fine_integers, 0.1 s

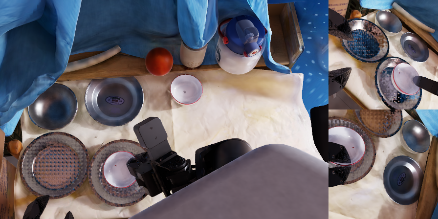R 328 50 56, 48 31 -82, 31 -93 -17, 6. L 264 239 80, 68 -17 -71, -68 -52 -52, 56. Camera 139 28 887, 33 -9 -94, -26 -97 0
32763,4959,5589,-27485,-3758,-7837,569,26356,23926,8043,-23230,14064,-10727,5573

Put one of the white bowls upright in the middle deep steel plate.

32606,5045,4568,-27477,-3605,-7353,0,26135,23719,7821,-22641,14955,-10336,4859
